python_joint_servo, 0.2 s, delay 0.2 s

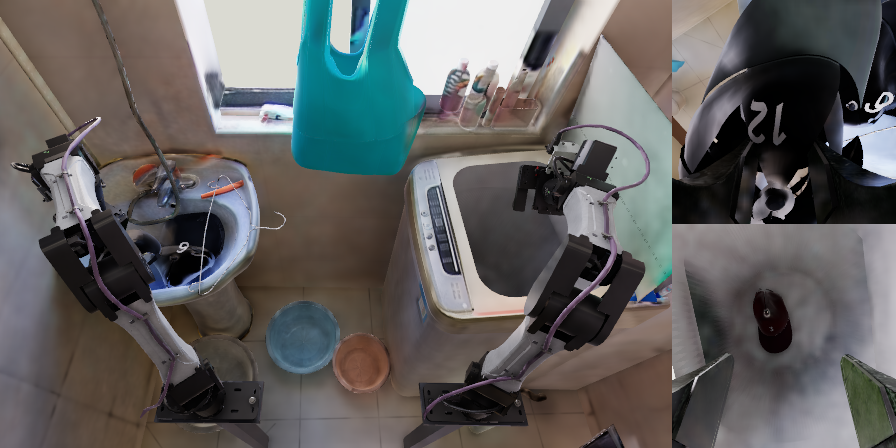R joints -28 98 79 -29 -14 -16, 408 -451 939, 69 -9 -72, -11 -99 2, 87. L joints 35 112 103 -71 -16 -26, 291 513 924, -3 31 -95, 88 -44 -18, 39. Camera -160 24 1664, 57 -1 -82, 1 -100 1
right.servo_j([-0.487, 1.718, 1.381, -0.502, -0.245, -0.288])
right.gripper.move(0.087)
left.servo_j([0.613, 1.960, 1.792, -1.246, -0.281, -0.453])
left.gripper.move(0.039)

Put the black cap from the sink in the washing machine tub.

right.servo_j([-0.459, 1.706, 1.614, -0.967, -0.443, -0.260])
left.servo_j([0.574, 1.642, 1.518, -1.043, 0.019, -0.176])
left.gripper.move(0.000)
